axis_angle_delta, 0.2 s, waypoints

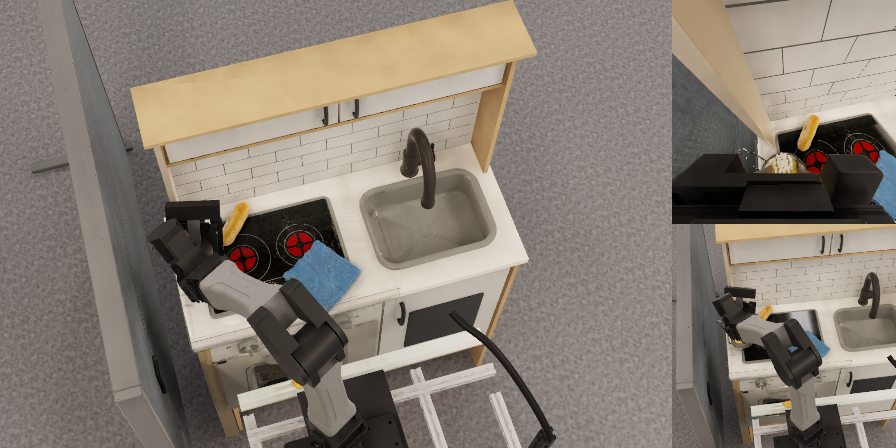R 404 158 81, 77 -13 -63, -20 -98 -5, 37. Camera -424 135 1727, 44 -13 -89, -27 -96 0

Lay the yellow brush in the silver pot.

position: -0.1 0.1 -0.2; rotation: -0.14 0.95 0.28 0.3; gripper: 2.5
